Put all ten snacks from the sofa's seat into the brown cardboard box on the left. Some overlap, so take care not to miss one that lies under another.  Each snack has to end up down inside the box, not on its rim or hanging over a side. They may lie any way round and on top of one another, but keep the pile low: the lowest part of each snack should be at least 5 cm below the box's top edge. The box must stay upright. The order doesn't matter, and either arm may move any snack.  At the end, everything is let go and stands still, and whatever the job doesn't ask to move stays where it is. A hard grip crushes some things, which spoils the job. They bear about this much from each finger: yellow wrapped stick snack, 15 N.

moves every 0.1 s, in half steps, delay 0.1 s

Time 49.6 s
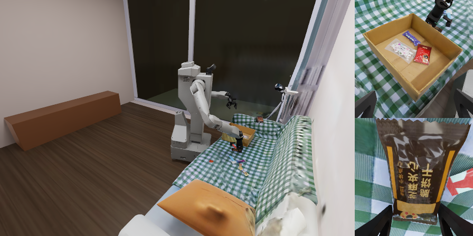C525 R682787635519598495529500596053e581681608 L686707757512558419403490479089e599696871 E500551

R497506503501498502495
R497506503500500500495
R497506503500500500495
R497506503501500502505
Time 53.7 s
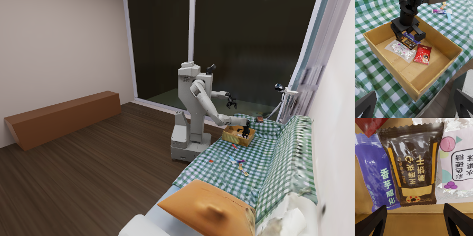C525 R713773680516599495558494582067e612690633 L686707757512558419403490479089e599696871 E500551

R505496494
R503496495
R503498495
R501500496
hold
R501472498
R502446499
R495422497500500500512
R494410485499500498512
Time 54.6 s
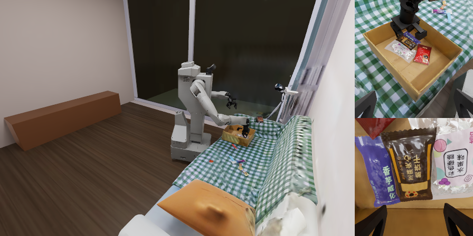C525 R712765681515599495557495582072e611688630 L686707757512558419403490479089e599696871 E500551

R476420469499500498507
R461434459
R438452445498504501500
R426466438
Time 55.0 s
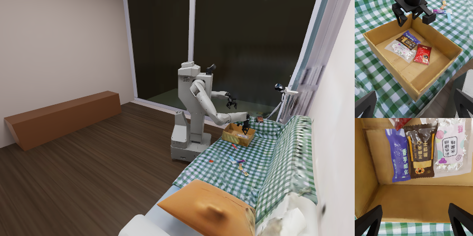C525 R704748673517598494558494581078e603682619 L686707757512558419403490479089e599696871 E500551

R411482430
R432498447
R427502444498504501500
R450500465
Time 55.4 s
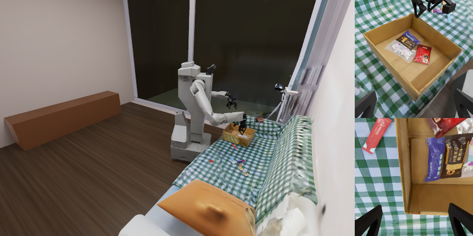C525 R690746662517598493560496580078e590678609 L686707757511558419403490479089e599696871 E500551

R432500462500502500500
R447502461
R427506444
R443504456
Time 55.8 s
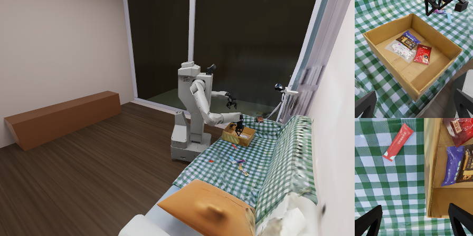C525 R681746656517598493560495580078e581674604 L686707757512558419403490479089e599696871 E500551

R428506446496502501500
R443504456e441484478
R430506452498504501500e428474473
R440508459
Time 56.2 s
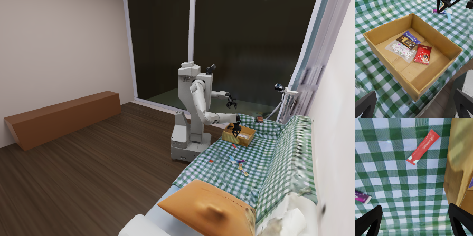C525 R670746647518598491562496579078e569669598 L686707758512558419403490479089e599696871 E500551

R425508449
R441506457
R427508449499502502500
R441506457
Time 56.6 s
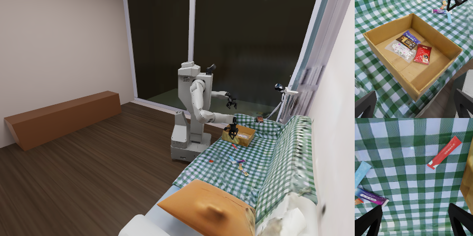C525 R657747637517598490563497578078e556660593 L686707758512558419403490479089e599696871 E500551

R425508451499504502500
R440506459
R425510449496502501500
R441508457
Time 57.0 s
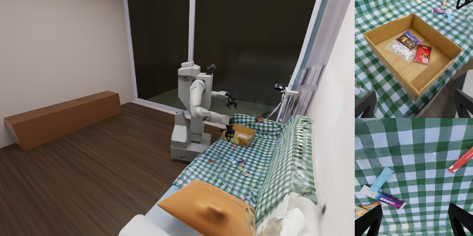C525 R647747629518598489564497577078e547652591 L686707758512558419403490479089e599696871 E500551

R423510452499502502500
R441508457
R421510444497504503500
R442508457
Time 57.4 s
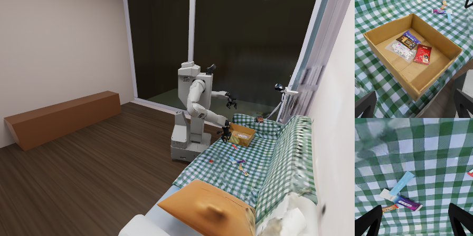C525 R635748620518598488565498576078e537643590 L686707758512558419403490479089e599696871 E500551

R420512448499504502500
R443510461
R417514443497504503500
R399520425
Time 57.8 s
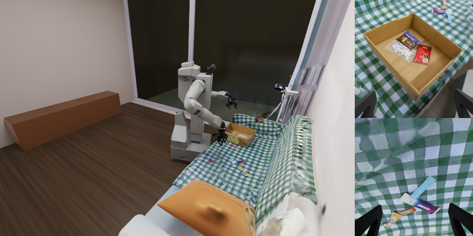C525 R622750612518598487566498575078e529632590 L686707758512558419403490479089e599696871 E500551

R376528411496504501500
R376532409495506504500
R394534414495504504500
R421538436
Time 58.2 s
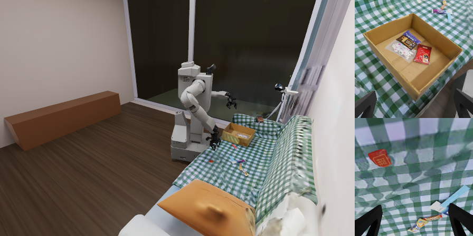C525 R598756595517597485568500574078e522620591 L686707758512558419403490479089e599696871 E500551

R437544456498502501500e504490499
R459548474e512508497
R465554481
R471552492
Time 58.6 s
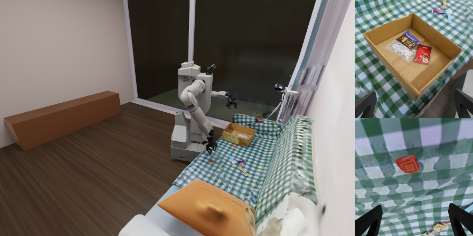C525 R591764589517597483568500573078e522620591 L686707758512558419403490479089e599696871 E500551

R486538502
R499518504
R503508503
R501504502
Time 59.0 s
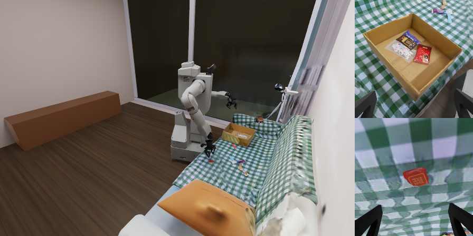C525 R590768589516597484568500573078e523622591 L686707758512558419403490479089e599696871 E500551

hold
hold
R506514498508528500500
R511526495517556501500
R517530493519568501500
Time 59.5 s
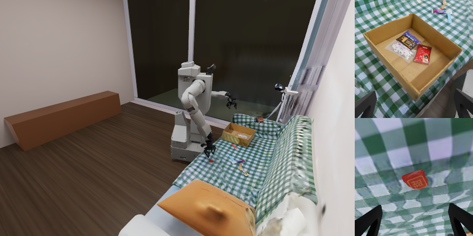C525 R589771589512599488585496552078e524625591 L686707758512558419403490479089e599696871 E500551

R523526493516568499500
R517524495515568502500
R515524494514568504500
R515524496512568507500
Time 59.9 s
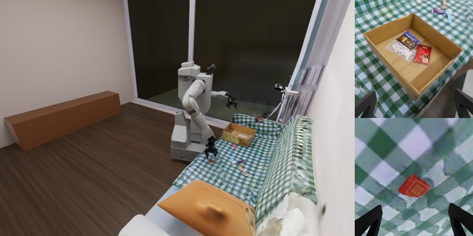C525 R591775589506600494599494510078e526631591 L686707758512558419403490479089e599696871 E500551

R515526496512568507500
R513534496510558505500
R510540497506548507500
R507540502503526503500
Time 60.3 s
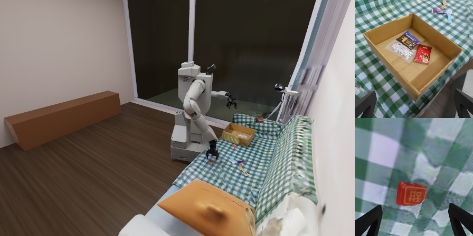C525 R592781587500600499594500467078e529637591 L686707758512558419403490479089e599696871 E500551

R508538506502506499500
R503530503
R500524500
R499520502502500501495
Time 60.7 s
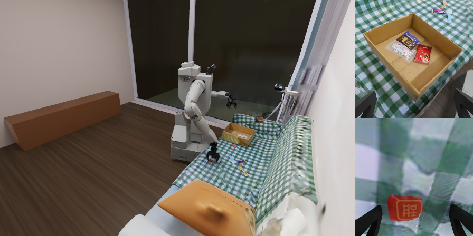C525 R594786587500600499593499463078e531642591 L686707758512558419403490479089e599696871 E500551

R497516503502500501495
R497510505502500499490
R497506505500500500490
R499506504500500500490
